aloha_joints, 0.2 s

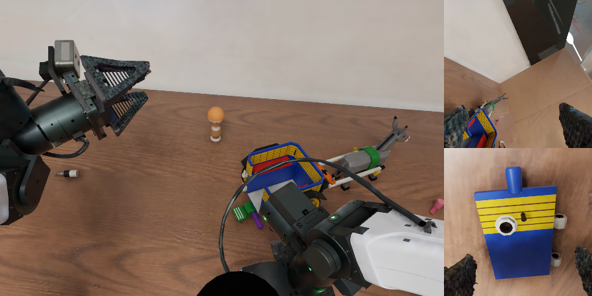R joints 41 79 35 -38 3 -65, 171 -118 35, 13 2 -99, 96 26 13, 84. L joints 8 70 31 50 53 -70, 340 155 314, 68 -73 10, -41 -26 87, 77. Camera -25 2 567, 70 4 -71, 9 -100 3
[0.135, 1.215, 0.533, 0.867, 0.924, -1.223, 0.84, 0.712, 1.385, 0.608, -0.670, 0.054, -1.135, 0.91]

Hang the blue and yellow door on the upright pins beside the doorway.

[0.135, 1.215, 0.533, 0.867, 0.924, -1.223, 0.84, 0.698, 1.432, 0.589, -0.624, 0.034, -1.156, 0.90]
